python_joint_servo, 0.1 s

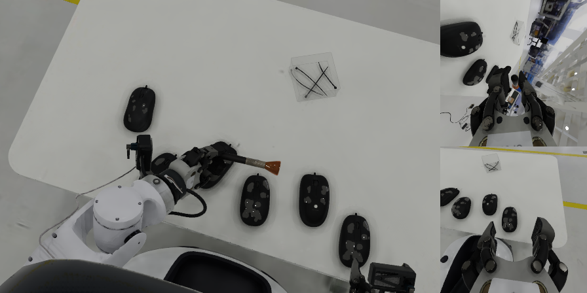R joints -126 -41 69 -111 -50 22 -8, 330 -268 125, 88 16 -45, 18 -98 0, 80. L joints 102 -75 -66 -103 -22 22 3, 432 79 162, 79 -41 -45, 50 0 87, 14. Camera 137 -27 1121, 31 10 -95, 31 -95 0
right.servo_j([-2.193, -0.708, 1.204, -1.939, -0.874, 0.380, -0.133])
right.gripper.move(0.080)
left.servo_j([1.780, -1.316, -1.149, -1.802, -0.382, 0.379, 0.055])
left.gripper.move(0.014)

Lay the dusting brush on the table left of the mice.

right.servo_j([-2.200, -0.699, 1.216, -1.952, -0.869, 0.379, -0.137])
left.servo_j([1.836, -1.345, -1.329, -1.824, -0.556, 0.466, 0.082])
left.gripper.move(0.000)
